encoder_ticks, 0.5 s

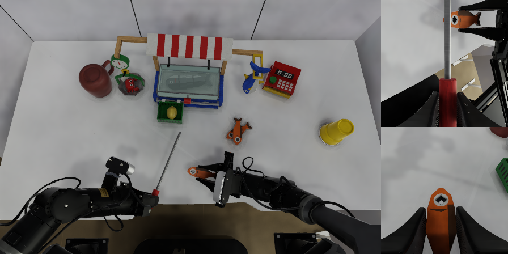R joints 32 90 -24 -54 -40 8, 216 -33 69, 29 83 -48, 95 -19 24, 28. L joints -29 62 -37 -42 52 12, 147 96 132, 4 -65 -76, -32 -73 61, 16. Camera 127 2 757, 31 -1 -95, -2 -100 0
2410,3069,1779,1432,1590,2145,28,1723,2757,1631,1569,2635,2182,16

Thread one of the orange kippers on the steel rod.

2524,3010,1730,1789,1698,1734,22,1762,2629,1615,1663,2738,2065,0
